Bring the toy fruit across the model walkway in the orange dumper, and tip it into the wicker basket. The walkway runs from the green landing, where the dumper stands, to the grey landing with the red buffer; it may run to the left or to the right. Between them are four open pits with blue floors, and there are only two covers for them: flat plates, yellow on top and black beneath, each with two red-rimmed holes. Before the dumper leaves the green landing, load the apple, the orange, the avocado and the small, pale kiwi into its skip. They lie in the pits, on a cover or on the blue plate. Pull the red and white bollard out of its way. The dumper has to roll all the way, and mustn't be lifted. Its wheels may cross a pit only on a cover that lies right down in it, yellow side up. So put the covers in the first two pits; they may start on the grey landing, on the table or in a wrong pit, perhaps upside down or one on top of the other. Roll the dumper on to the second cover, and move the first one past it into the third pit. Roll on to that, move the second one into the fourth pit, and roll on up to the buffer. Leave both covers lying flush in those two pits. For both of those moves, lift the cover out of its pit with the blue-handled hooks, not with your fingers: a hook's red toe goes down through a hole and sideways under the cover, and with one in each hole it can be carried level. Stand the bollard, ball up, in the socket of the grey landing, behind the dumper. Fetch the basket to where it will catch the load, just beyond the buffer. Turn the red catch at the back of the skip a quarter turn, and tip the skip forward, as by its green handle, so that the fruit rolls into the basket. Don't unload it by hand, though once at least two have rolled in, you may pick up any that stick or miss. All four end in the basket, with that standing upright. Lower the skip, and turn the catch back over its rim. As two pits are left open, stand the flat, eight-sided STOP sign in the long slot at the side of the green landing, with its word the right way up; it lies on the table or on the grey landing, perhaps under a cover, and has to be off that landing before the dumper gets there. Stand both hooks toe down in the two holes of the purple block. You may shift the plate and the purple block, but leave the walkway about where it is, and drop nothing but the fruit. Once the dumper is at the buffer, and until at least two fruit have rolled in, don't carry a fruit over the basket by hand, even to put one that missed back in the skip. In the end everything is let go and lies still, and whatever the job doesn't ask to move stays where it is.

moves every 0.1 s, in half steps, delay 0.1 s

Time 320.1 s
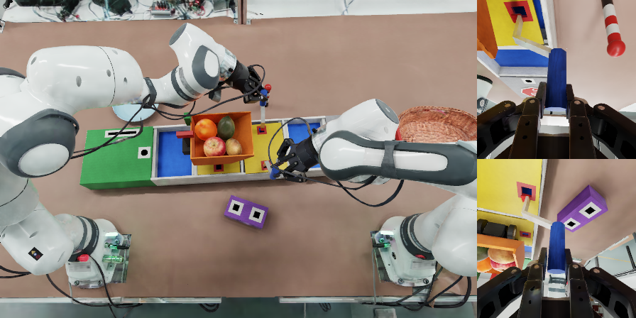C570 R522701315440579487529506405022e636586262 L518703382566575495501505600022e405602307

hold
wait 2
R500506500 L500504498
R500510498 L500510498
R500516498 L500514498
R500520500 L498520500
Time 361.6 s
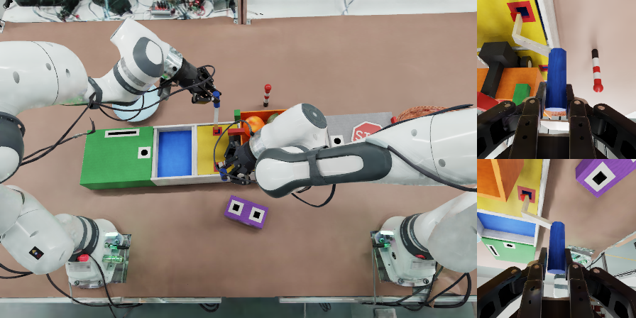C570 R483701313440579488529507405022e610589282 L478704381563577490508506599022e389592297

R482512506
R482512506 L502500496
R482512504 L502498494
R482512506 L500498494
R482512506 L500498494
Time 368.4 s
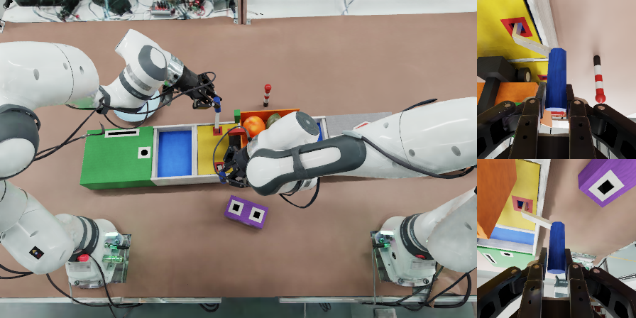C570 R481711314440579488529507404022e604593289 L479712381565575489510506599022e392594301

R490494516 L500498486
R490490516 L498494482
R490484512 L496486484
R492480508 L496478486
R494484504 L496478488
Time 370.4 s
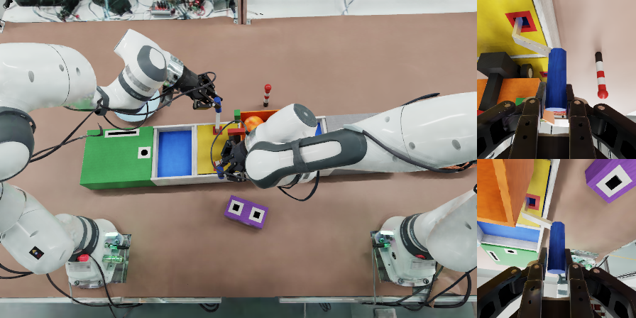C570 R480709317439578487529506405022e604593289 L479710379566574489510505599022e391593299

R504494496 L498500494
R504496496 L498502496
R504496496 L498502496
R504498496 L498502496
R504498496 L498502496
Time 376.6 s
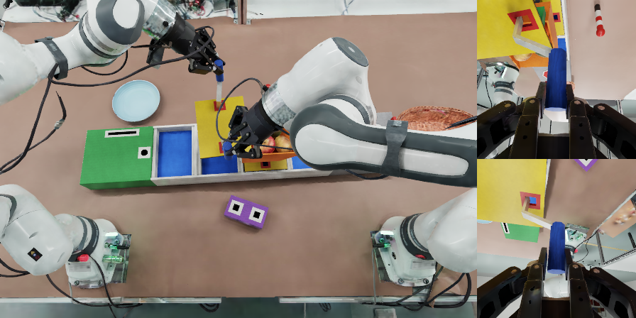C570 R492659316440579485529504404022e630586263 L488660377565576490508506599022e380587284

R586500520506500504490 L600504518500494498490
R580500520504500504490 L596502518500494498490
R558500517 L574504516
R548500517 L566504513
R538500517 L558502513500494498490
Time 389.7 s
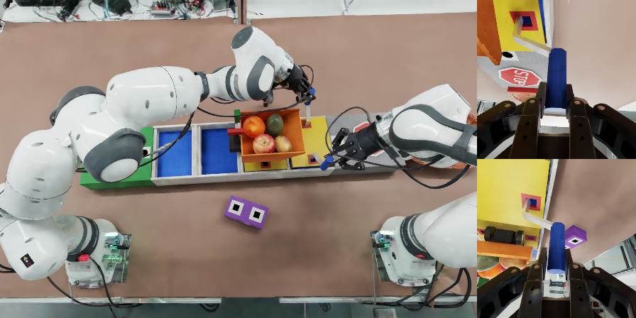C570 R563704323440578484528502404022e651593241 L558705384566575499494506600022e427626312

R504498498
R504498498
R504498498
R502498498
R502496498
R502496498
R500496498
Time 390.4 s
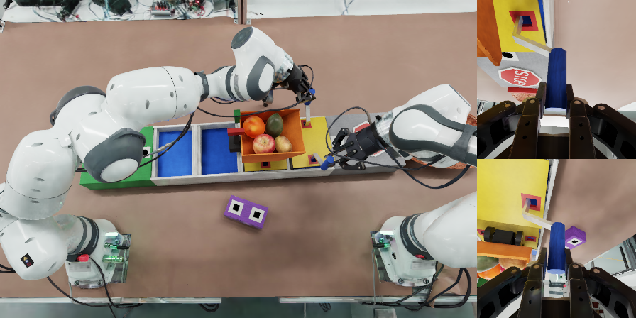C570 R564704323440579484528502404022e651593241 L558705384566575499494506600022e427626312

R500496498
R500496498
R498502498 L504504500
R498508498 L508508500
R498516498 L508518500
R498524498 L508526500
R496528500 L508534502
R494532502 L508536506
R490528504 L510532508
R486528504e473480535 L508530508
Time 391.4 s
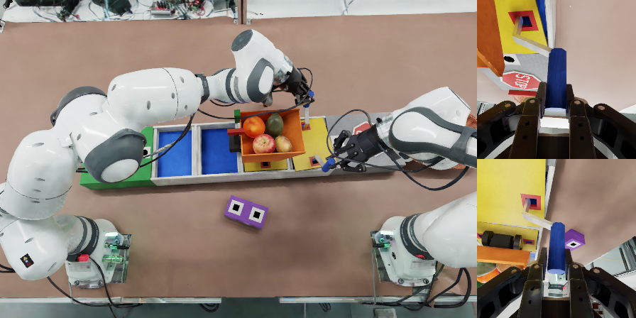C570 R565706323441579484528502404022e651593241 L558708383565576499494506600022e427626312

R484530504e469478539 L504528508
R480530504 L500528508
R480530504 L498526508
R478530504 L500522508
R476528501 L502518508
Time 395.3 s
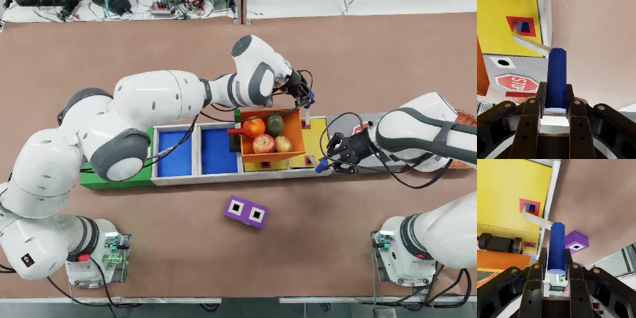C570 R561711323440578485528503404022e647590248 L559712384567574500495505600022e428629313

R524500499 L500504498
R520500496 L498504498
R516500494 L498504498
R516500494 L498504498
R516500494 L498504498
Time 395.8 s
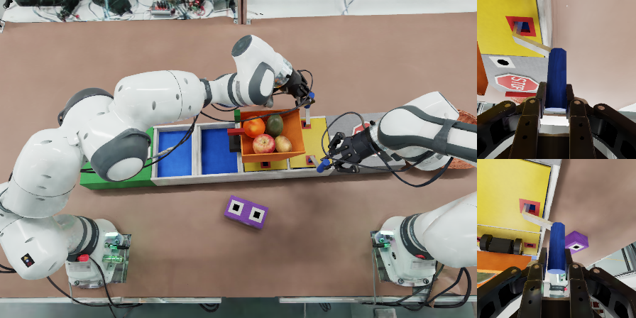C570 R562711324439578485528503404022e646590247 L559712384567574500495505600022e428629313

R516500494 L498504498
R516500494 L498504498
R516500494 L498504498
R514498494 L498504498
R510496494 L498504498
R508496496
R508496496
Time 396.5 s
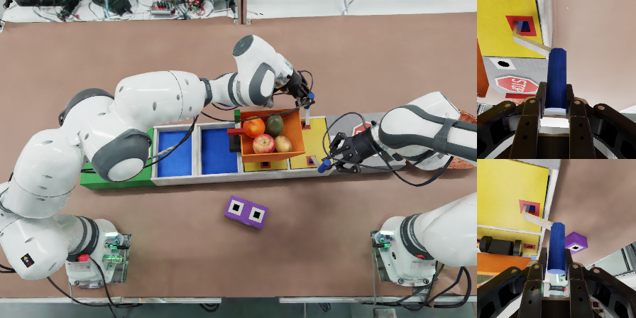C570 R563712324439578484528502404022e645590247 L559712384566575500495505600022e428630313

R506496496
R506496496
R506496496
R506496496
R506496496
R506496496
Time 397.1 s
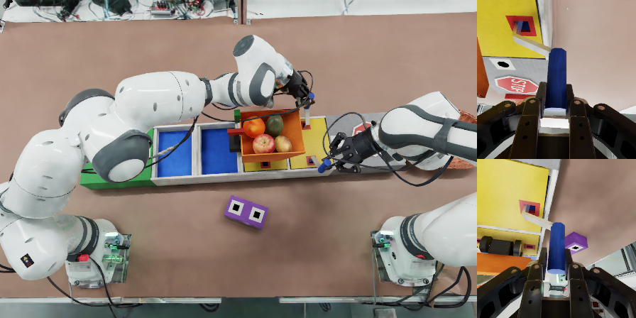C570 R563712324440578484528502404022e645590247 L559712384566575500494505600022e429630313

R506494496
R504494496
R504494496
R502494496
R500496496
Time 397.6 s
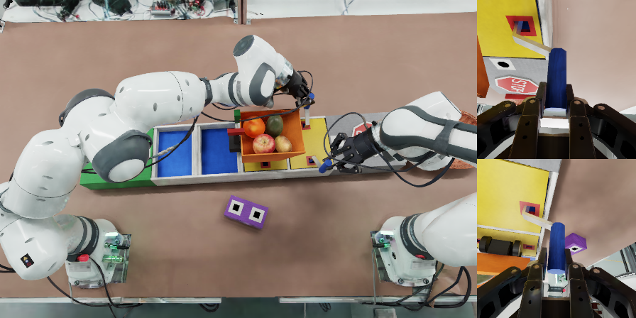C570 R564711323440578484529503404022e646590246 L559713384566575500494506600022e429630313

R500496498
R500496498
R500496498
R500496498
R500496498
R500496498
R500496498
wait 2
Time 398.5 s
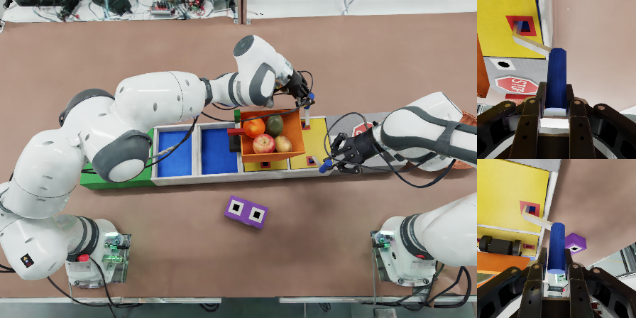C570 R564711323440578485529503404022e646591245 L559713384566575500494506600022e429630313

hold
hold
hold
hold
hold
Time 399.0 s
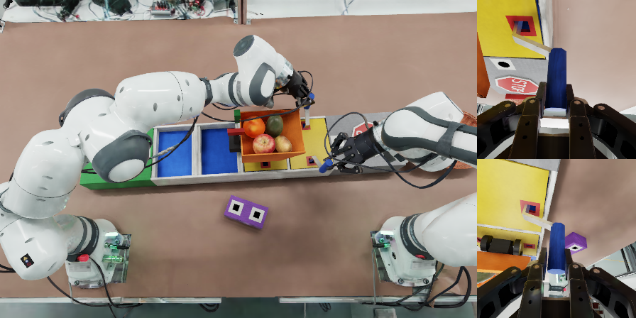C570 R564711323440578485528503404022e646591244 L559713384566575499494506600022e429630313

R496502494500498498490 L496498506
R494502488500498494490 L492498512
R494502488500498494490 L492498512
R492500486502498492490 L490498518
R490498484502498492490 L488496522
R490494486502498494490 L490490522
R492488488 L492482520
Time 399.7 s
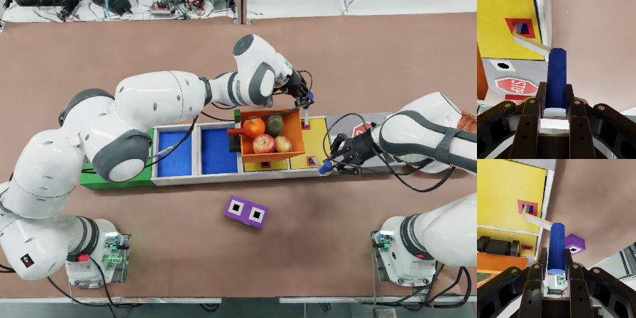C570 R564710322443581485529503404022e646592242 L558713385565576499494506600022e429630313

R494490490e501510474 L496482516
R496492490e498508480 L496484514
R496498492 L496488512
R496500492 L494492512
R496500492 L494492512
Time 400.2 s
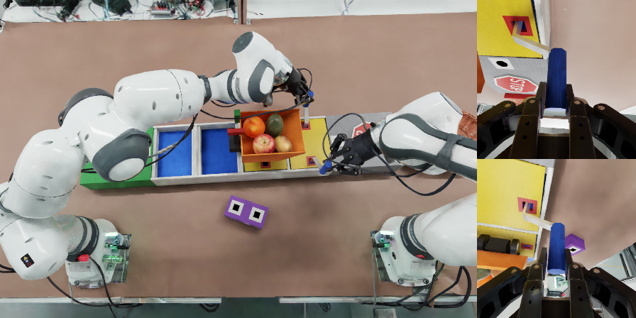C570 R563709321444582486529503404022e647593239 L558712386566576499494506600022e428630313

R496500492 L494492512
R496500492 L494492512
R496500492 L494492512
R496500492 L494492512
R496500494 L494494510
R496500498 L496496506
R496498500
R496498500
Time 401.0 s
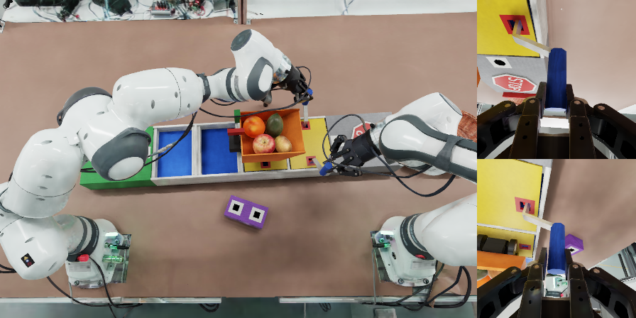C570 R563709321444582485530503405022e646593239 L558711387566575500494506600022e428629314

R496498500
R496498500
R496498500
R496498500
R496498500
R496498500
R496498500
R498498498500500500490 L500494500500500498490
R500498494500500498490 L500488500
R502498496 L500482500500498496490
L500478498
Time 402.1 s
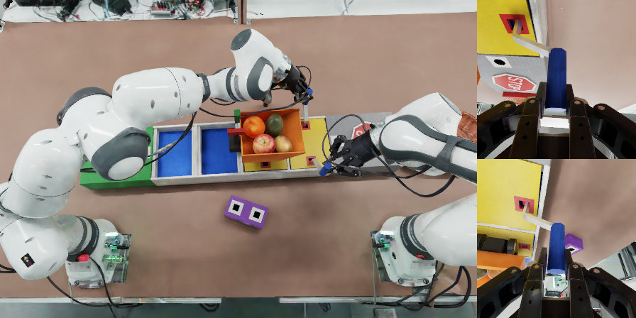C570 R563709320445582485530503405022e646593238 L558710387566575500494506600022e428629314

L500472498
R504502498 L500468496
R504504498e488502490 L498458496
R504504498e486502490 L496448496
R502496498 L494460496
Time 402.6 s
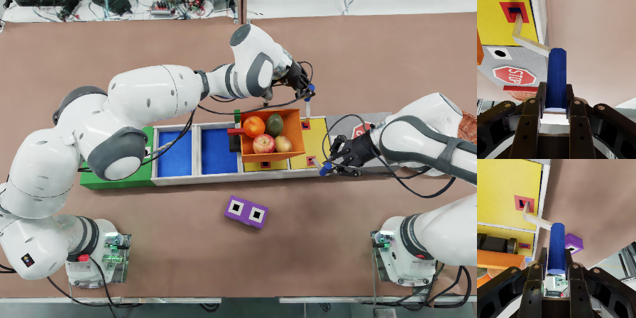C570 R563709320445582485530503405022e646594237 L559703387567574500494505600022e427627313

R500488498 L494478498
R500482498 L492496498
R500478500 L492506500
R500472500 L492508500
R500470500 L492506500
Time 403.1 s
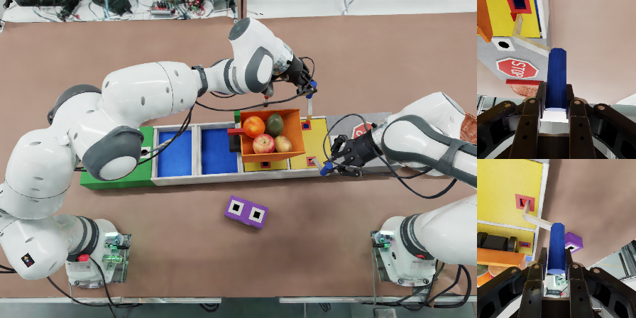C570 R563707320444581485529503404022e645596234 L559700387568573500495505600022e426625312

R502474500e495514474 L494506500
R502474500e491514474 L494506500
R502476504 L494506500
R502474508 L494506500
R502474508 L494506500
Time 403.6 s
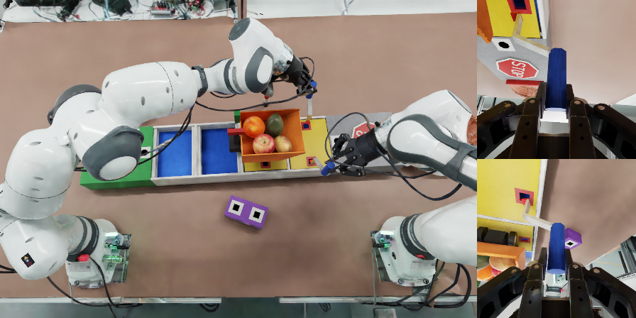C570 R563703319443581485529503404022e645599229 L559700387568574500495506600022e426625312

R502474508 L494504500
R502474506 L496502500
R502478508
R502484508e490502496
R502488508e490498500
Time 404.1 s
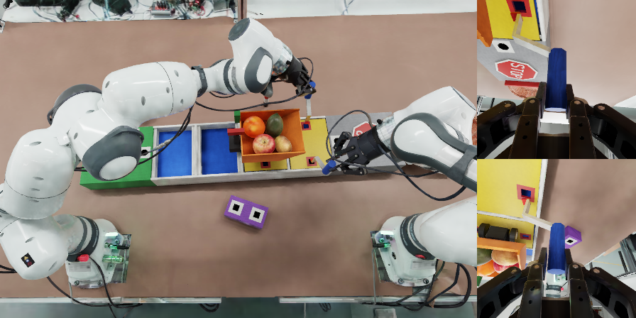C570 R563700319444581485529503404022e645600226 L558701387567574500493506600022e426625312

R502492508
R500492508
R498492508
R498492506
R500494506
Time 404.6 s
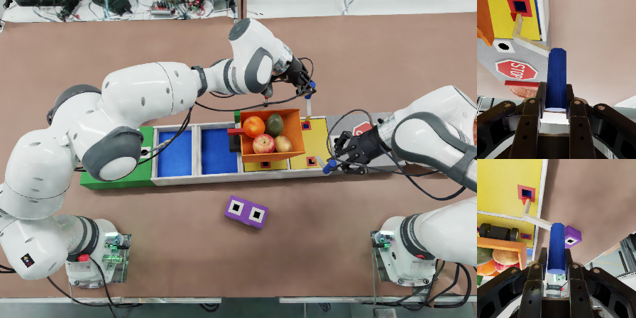C570 R563699319444581485529503404022e645601225 L558700387567574500493506600022e426625312

R500496506
R502496506
R502496504
R502496504
R502498504
R502498506
R502498506
R502498506
R502498506
R502498506
R500496504
R498498504
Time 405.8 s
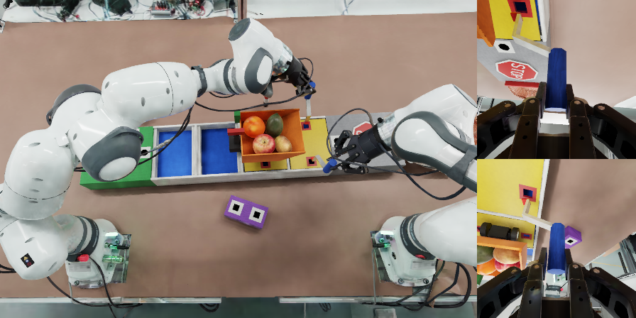C570 R564699319445582486530503405022e644601225 L558700387567574500493506600022e426625312

hold
hold
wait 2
R502480512 L500478500504504502490
R503458524498502498490 L500454500508508504490
R511436562500508500490 L500428500518520510490
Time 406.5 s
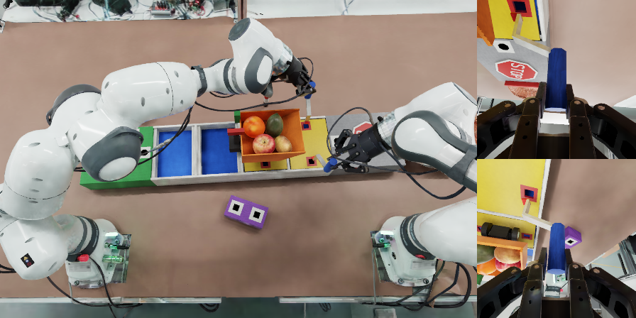C570 R564697320446583486530503405022e643600226 L558699387567575501494504600022e426624311

R516424594500512502490 L500410498524530515490
R521420619500514504490 L500402498528536519490
R521424629498514504490 L500404500530538521490
R515438622496512502490e454444593 L498424498528536519490
R511450612494510502490e460446597 L496442498526536517490
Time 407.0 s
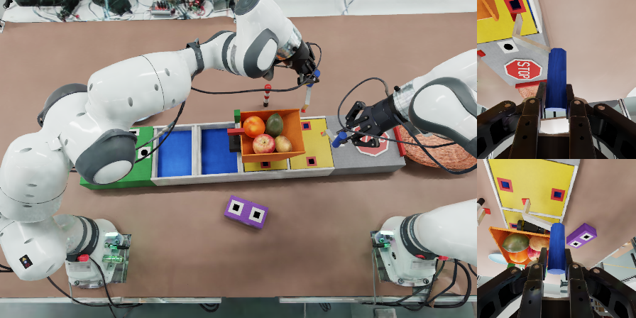C570 R569681339445583495520507402022e638598229 L557681387559581502512488599022e425621309

R508460602494508502490 L494456496524536517490
R502476572494506502490 L494476498518528512490
R502474568494504502490 L486484490516528512490
R502470570494506502490 L476494481516530512490
R506460580496506502490 L467496473518534514490
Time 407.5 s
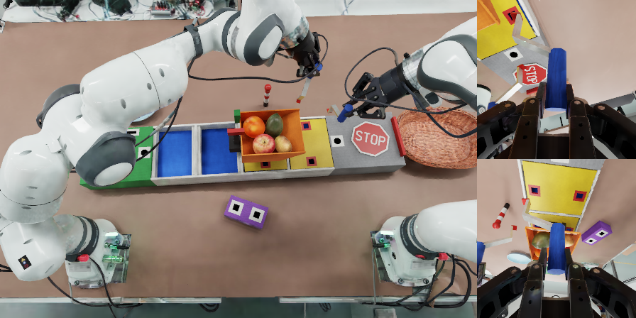C570 R571674353445583497515506401022e633592240 L555675385553585503528479594022e425620308

R503470564496504502490 L471496475514528512490
R504470570496504504490 L459498469514528514490
R504470576496506504490 L451502463514532516490
R508464586496508504490 L443504457516536518490
R502476568496504502490 L451504465512528514490
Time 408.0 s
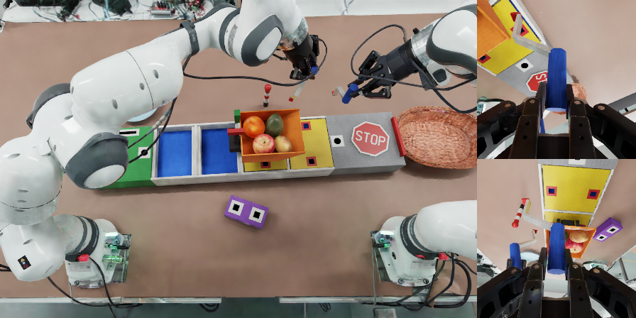C570 R574666365444583501509507401022e631589247 L551674381547588503544474586022e423616306

R502474570496504502490 L441502457514534516490
R502474574496504502490 L431504448518540520490
R501482558 L419504440519548524490
R497490542 L414502432521552524490
R493502524 L410500430521552526490
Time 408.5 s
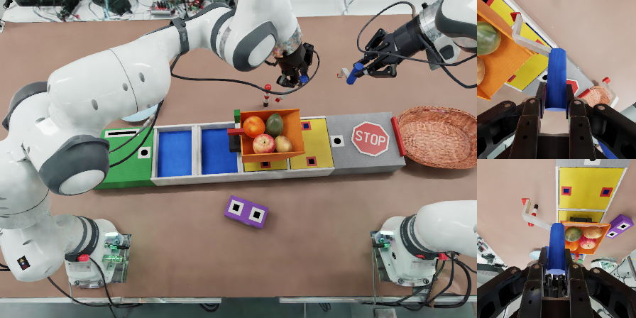C570 R576660376444583503505507400022e631587254 L541674373538592504563471572022e417608301

R492508514 L408502430521554526490
R492510510 L408502428521554526490
R492508508 L410502430521554524490
R492508508 L414502426519554524490
R492508508 L418500420515556524490
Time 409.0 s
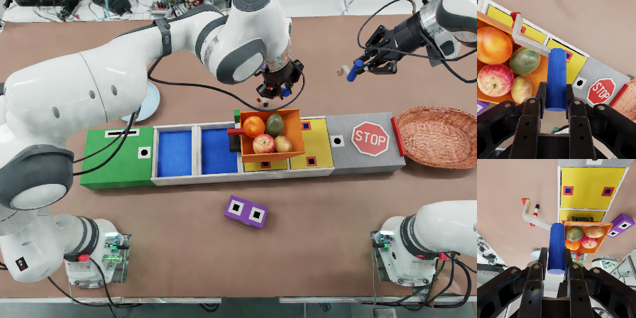C570 R576660376444583503505507400022e631587256 L527675362525596508585474546022e409599293

R492508508 L428500414509558526490
R492508508 L438498409503558526490
R492508508 L448498413499556524490
R492506508 L458498423500552520490
R492502506 L465498437500544518490
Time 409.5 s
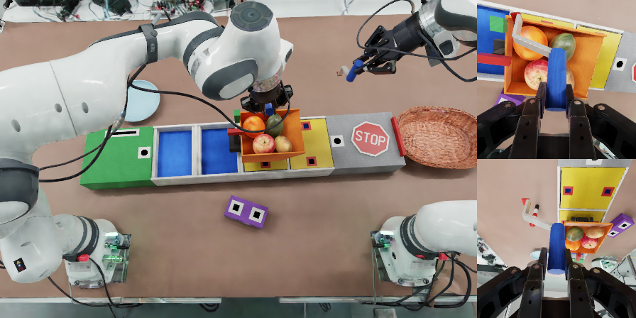C570 R576661377444583502505506400022e631587257 L517675347513599504598486517022e402594287

R494500502 L475498457500532512490
R494498500 L481496466500528510490
R496496496 L483496470500526510490
R496496496 L483496470500526510490
R496496496 L485494472498524510490
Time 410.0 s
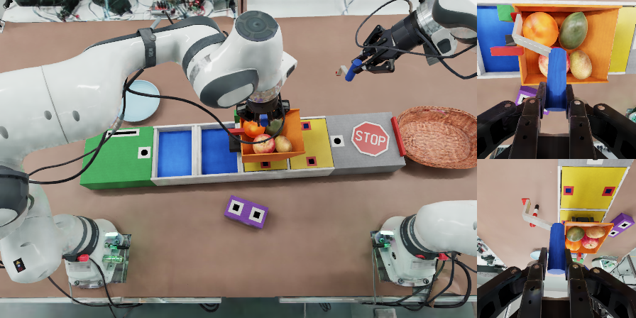C570 R576661378444583501506505400022e631586259 L513675341507600503600493504022e401593286

R496498496 L485494474498522508490
R496498496 L487492476500522508490
R496498496 L487492478500522506490
R496498496 L489492476500520506490
R496498496 L488492482500516506490
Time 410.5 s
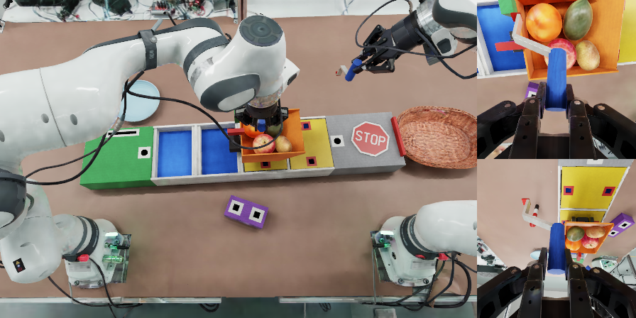C570 R576661378444583501506505400022e631586259 L512675337504600501600496496022e401592285

R496498496 L490494488500514504490
R498498496 L492494492500512504490
L494494494500512502490
L494494494500510502490
L494492494500510502490
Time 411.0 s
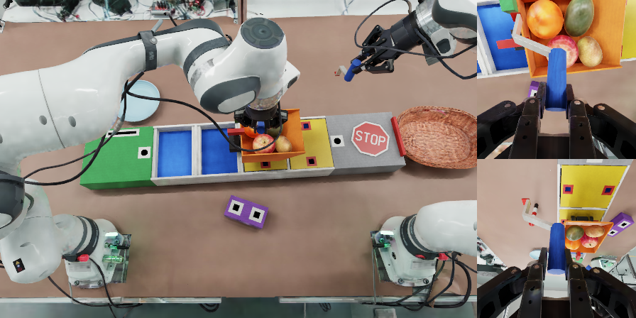C570 R575661378443582501506505400022e631586259 L511675336503600501600497494022e400592285

L494492494500510502490
L494492494500510502490
L494492494500510502490
L494494494500510502490
L496494494500508502490
L498496496500506502490
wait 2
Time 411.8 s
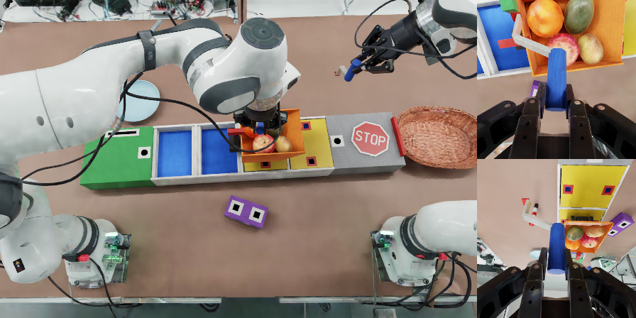C570 R575661378443582501506505400022e631586259 L511675335503600501600498491022e400592284

L487498476498518508490
L475498449498534514490
L468496427498544520490
L466496417498548522490
L464496415498550522490
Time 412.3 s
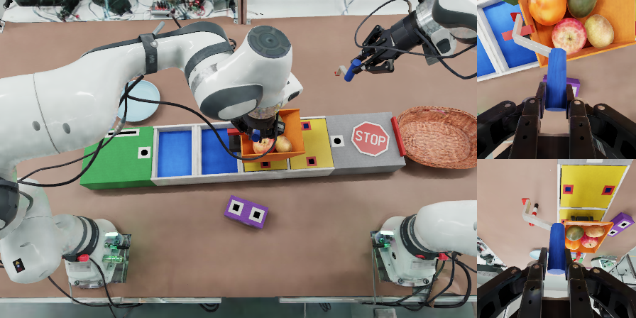C570 R575661378443582501506505400022e631586259 L506675327493600500596506473022e400592283

L462498417496550522490
L462500419496550522490
L460500421496552522490
L462500421498552522490
L462500419498552522490
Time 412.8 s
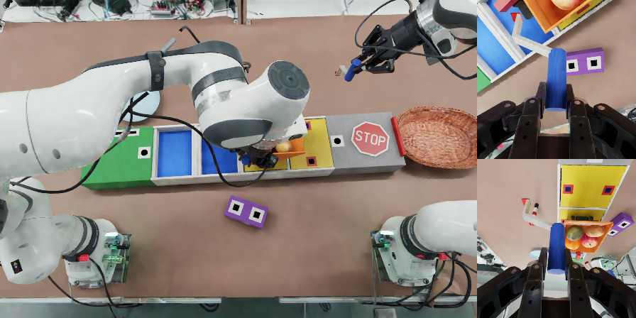C570 R575661377443582501506506400022e631586258 L499675310479598502580519444022e399591279

L462498419498552522490
L462498419496552522490
L462498421496550522490
L462498423496550522490
L462498423496552522490
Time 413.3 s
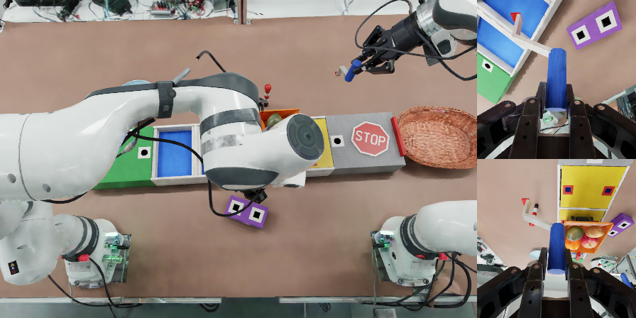C570 R575661377443582501506506400022e631586258 L492674294466594509555527421022e399590275

L462498421496552522490
L464506427494552522490
L468512433494550522490
L477534453487548524490
L485552472483546528490
